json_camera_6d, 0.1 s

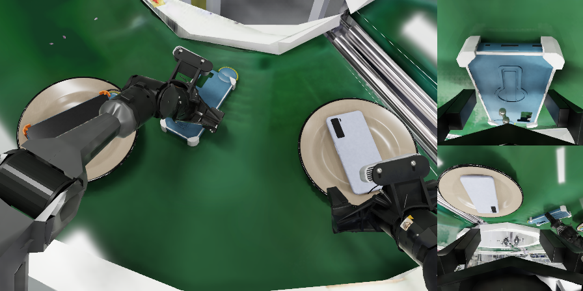R 221 64 723, -19 -29 94, -96 23 -13, 84. L -48 -77 962, 29 -1 96, -85 -47 25, 83. Camera 871, 3 -41 -91
{"right": {"position": [0.221, 0.064, 0.723], "rotation": [0.179, 0.927, 0.329, -0.964, 0.232, -0.128], "gripper": 0.084}, "left": {"position": [-0.048, -0.077, 0.962], "rotation": [-0.447, 0.884, 0.139, -0.847, -0.468, 0.252], "gripper": 0.083}}

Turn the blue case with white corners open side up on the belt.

{"right": {"position": [0.221, 0.064, 0.723], "rotation": [0.179, 0.927, 0.329, -0.964, 0.232, -0.128], "gripper": 0.084}, "left": {"position": [-0.048, -0.073, 0.971], "rotation": [-0.470, 0.872, 0.136, -0.852, -0.488, 0.191], "gripper": 0.084}}
